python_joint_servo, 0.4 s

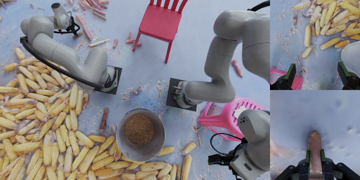R joints -98 69 -42 -92 61 134 -121, -458 -785 11, 2 1 -100, -71 -70 -2, 25. L joints 4 -62 7 -161 2 127 10, 348 386 503, 45 -1 -89, 0 -100 1, 91. Camera 212 -40 1145, -20 -4 -98, -21 98 0
right.servo_j([-1.703, 1.196, -0.731, -1.610, 1.070, 2.334, -2.107])
right.gripper.move(0.025)
left.servo_j([0.076, -1.079, 0.127, -2.817, 0.035, 2.210, 0.178])
left.gripper.move(0.091)

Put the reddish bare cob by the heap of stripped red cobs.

right.servo_j([-1.728, 1.206, -0.710, -1.593, 1.094, 2.348, -2.139])
right.gripper.move(0.000)
